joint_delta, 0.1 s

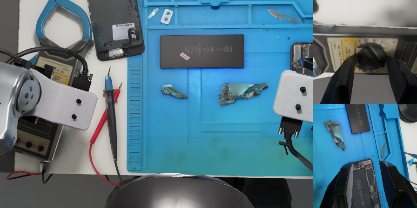R joints -22 -68 1 -57 12 63 59, 221 -132 132, 36 41 -83, 93 -19 31, 29. L joints -38 91 -45 -37 3 33 -67, 189 217 50, 1 0 -100, -96 27 -1, 38. Camera 146 7 856, 5 6 -100, 4 -100 -6

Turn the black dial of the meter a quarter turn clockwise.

R500500500500500500500499 L491525481570579191493489
